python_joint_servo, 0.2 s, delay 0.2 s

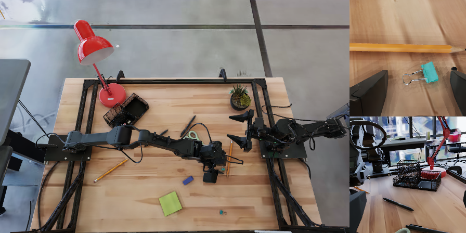R joints 9 1 1 2 23 3, 30 -220 192, 24 97 1, 97 -24 -7, 80. L joints -7 153 124 -13 5 5, -95 -208 10, -18 -71 -68, -97 24 0, 49. Camera -305 23 1026, 42 -2 -91, -2 -100 1
right.servo_j([0.159, 0.024, 0.010, 0.033, 0.400, 0.059])
right.gripper.move(0.080)
left.servo_j([-0.118, 2.676, 2.158, -0.233, 0.093, 0.090])
left.gripper.move(0.049)

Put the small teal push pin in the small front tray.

left.servo_j([-0.118, 2.677, 2.162, -0.238, 0.094, 0.090])
left.gripper.move(0.007)
